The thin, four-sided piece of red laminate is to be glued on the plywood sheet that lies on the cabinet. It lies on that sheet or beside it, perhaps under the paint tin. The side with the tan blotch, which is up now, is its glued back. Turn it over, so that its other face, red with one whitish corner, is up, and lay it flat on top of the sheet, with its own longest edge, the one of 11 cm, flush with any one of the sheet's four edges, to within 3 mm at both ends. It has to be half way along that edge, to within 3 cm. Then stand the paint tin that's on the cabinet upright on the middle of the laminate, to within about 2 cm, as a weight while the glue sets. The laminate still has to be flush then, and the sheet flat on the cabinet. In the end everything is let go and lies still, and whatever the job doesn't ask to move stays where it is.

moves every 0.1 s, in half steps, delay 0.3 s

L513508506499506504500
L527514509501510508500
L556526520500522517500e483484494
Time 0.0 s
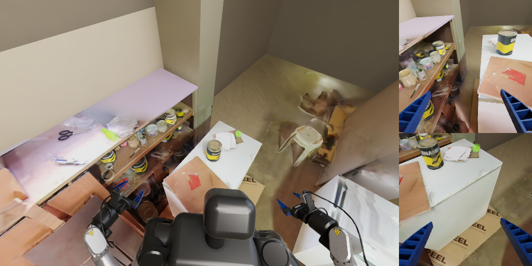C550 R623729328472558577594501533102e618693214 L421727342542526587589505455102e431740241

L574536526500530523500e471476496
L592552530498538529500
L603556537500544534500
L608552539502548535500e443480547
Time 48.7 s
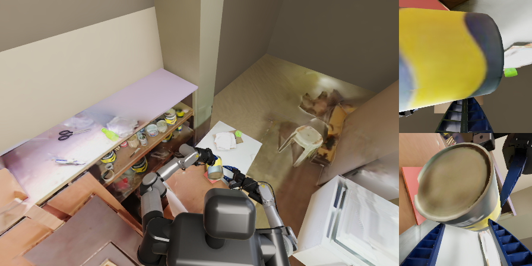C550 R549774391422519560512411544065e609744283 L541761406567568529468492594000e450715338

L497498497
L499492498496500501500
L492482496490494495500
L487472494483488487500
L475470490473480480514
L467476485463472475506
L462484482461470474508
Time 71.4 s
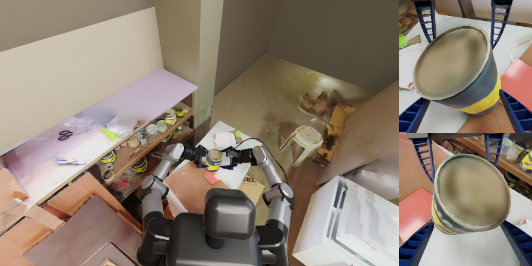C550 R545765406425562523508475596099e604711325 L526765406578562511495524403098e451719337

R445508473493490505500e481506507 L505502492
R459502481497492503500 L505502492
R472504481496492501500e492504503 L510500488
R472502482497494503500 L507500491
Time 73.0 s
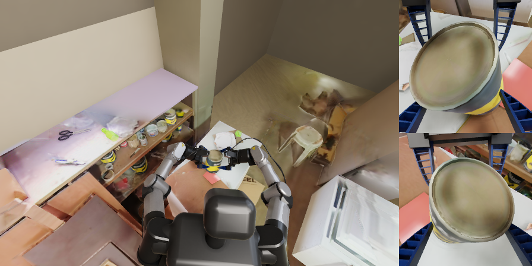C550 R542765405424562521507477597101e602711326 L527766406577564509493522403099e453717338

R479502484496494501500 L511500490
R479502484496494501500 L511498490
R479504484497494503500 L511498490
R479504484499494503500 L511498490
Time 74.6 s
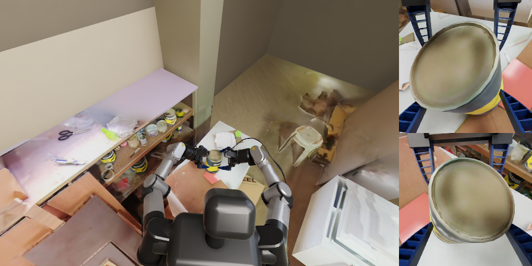C550 R542765405424562520507476597101e602711326 L527766406576564509493522403098e453717338

R480482486 L516478492
R479474489 L517470494
R478470493 L518466496
R479470495 L519464499504502494490
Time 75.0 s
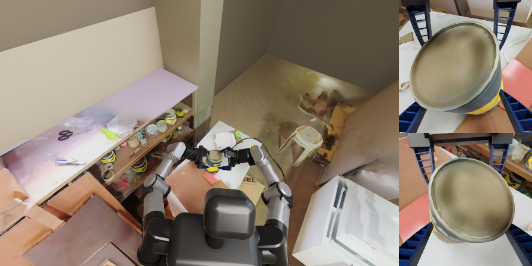C550 R542765404424563519506478597101e602710326 L527766405576565508493520402098e452717338

R479476495 L519472499504502494490
R479482495 L519478499502502495490
R479486495 L519480499502502495490
R479486495 L519480499502502495490
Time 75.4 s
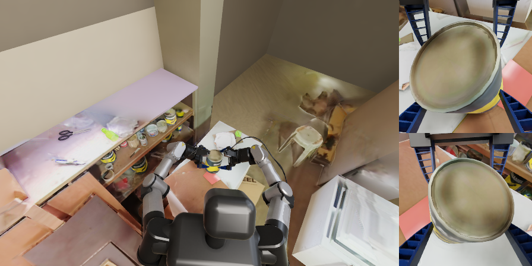C550 R542762404425563519506478597100e603709326 L527764404575565508492521402097e451716338

R479486495 L519480499502502495490
R479486495 L519480499502502495490
R479486495 L519480499502502493490
R479486495 L519480499502502493490
R479486495 L519480499502502495490
R479486495 L519480499502502495490
R479486495 L519480499502502495490
R479486495 L519480499502502495490
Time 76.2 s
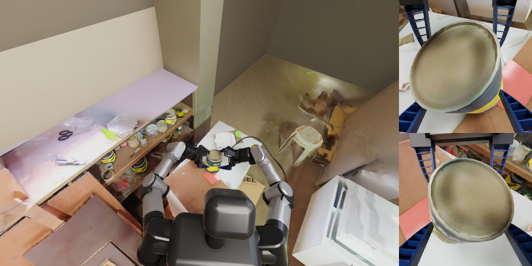C550 R542762404425563519506478597100e604709325 L527764404575565508492521402097e451717338

R481480494503496503490 L523476498504502492490
R483476494505496502490 L526472495505502492490
R492478490505496502490 L536472493505502492490
R503482490505496502490 L544476492505502492490
R507484491505496502490 L550478492505502492490
R503486490503496503490 L546480492505502492490
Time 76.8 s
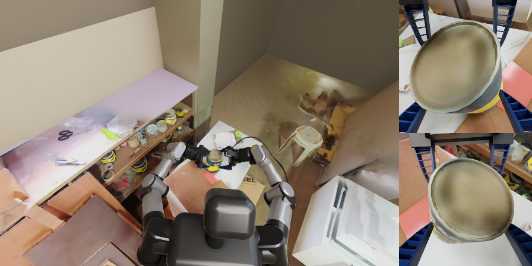C550 R543761403426564520506476597100e606709324 L528763404576564509492523403097e451717337

R503486490503496503490 L546480492505502492490
R503486490501496504490 L546480492504502492490
R503488490502496506490 L547480494504504492490
R499488492502496506490 L543480495504504492490
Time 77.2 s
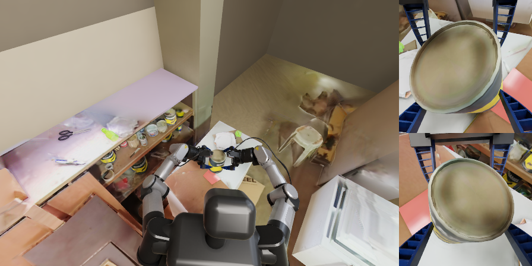C550 R548761403427565522505473596100e609709322 L533762403577563511493525403097e452719337

R497486492 L542478493504502492490
R495486493 L540478494504502494490
R495486493502498506490 L538478494504502492490
R489486493 L532478495502502493490
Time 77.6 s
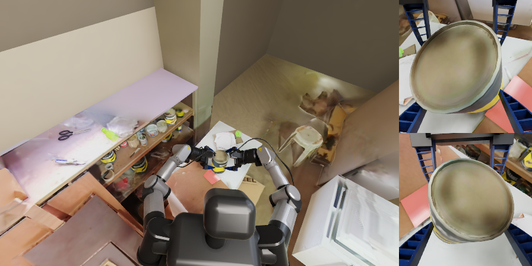C550 R553761402427565522504472596100e611709321 L537763403577563511493526404097e453720337

R485488495500496506490 L531478497502502493490
R485490495500496506490 L531482497502502495490
R485492495500496506490 L533482497504502494490
R485492495502496506490 L532482495504502492490
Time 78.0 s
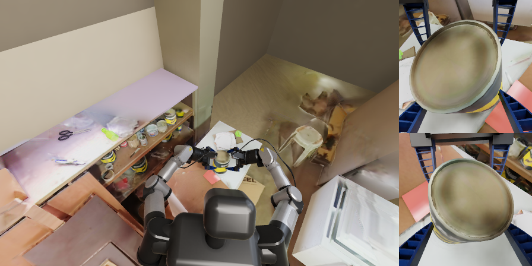C550 R555761401427565522505472596100e613709320 L540763402577562511493526404096e454720337

R485490493500496506490 L530482495502504493490
R485492493499496504490 L530482493502504493490
R485490493500496506490 L530478493502502493490
R485490493500496506490 L530478493502502493490
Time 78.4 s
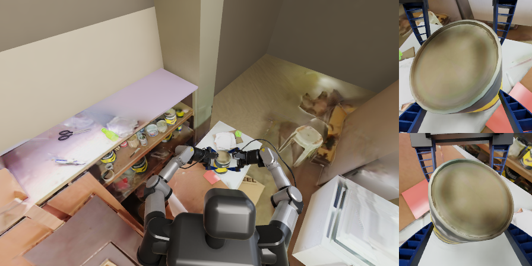C550 R556762401427565523505472596100e613709320 L541764402577562512493527404096e455720337

R485490493499496504490e504492501 L530480493502502493490
R483492494e503492501 L528482494502502493490
R481494494 L526482495502502493490
R481494494500498506490 L526484495502502493490
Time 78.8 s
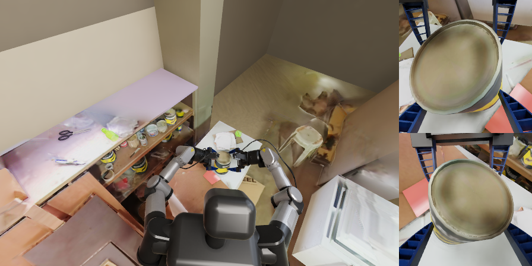C550 R558763401427565522505472596100e613709320 L542765402577563511493526404096e456721337

R481496494500498506490 L526484495502502493490
R481496494500496506490 L524486496502502493490
R479492495500496506490 L524482496504502492490
R477494496 L522484496502502493490
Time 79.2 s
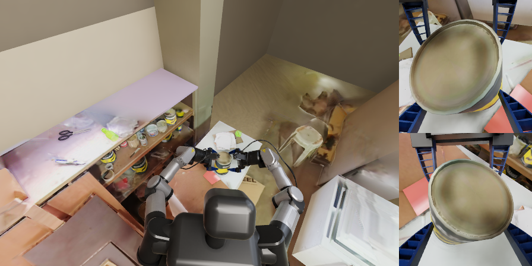C550 R558764400427565523505472596100e614708319 L542766401577563511493526404096e456721336

R477494496 L522484496502502493490
R477494496 L522482496502502493490
R477492496 L522480496502502493490
R477490496 L522480496502502493490
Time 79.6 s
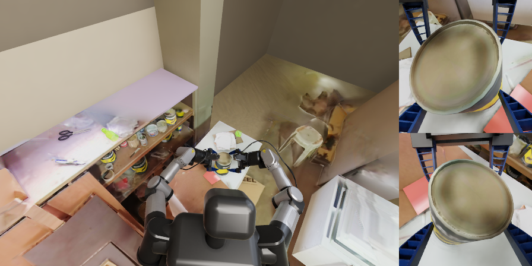C550 R558765400427565522505472596099e614709319 L543767401577563512493527404095e456722336

R477490496 L522478496502502493490
R477490496 L522478496502502493490
R477490496 L522478496502502493490
R477490496 L522478496502502493490
R477490496 L522478496502502493490
R477490496 L522478496502502493490
R477490496 L522478496502502493490
R477490496 L522478496502502493490
R477490496 L522478496502502493490
R477490496 L522478496502502493490
R475490494 L519478495502502493490
R472490493 L519478493502502493490
R471488491 L516478492502502493490
R473488491 L516478492502502493490
R474488493 L519476493502502493490
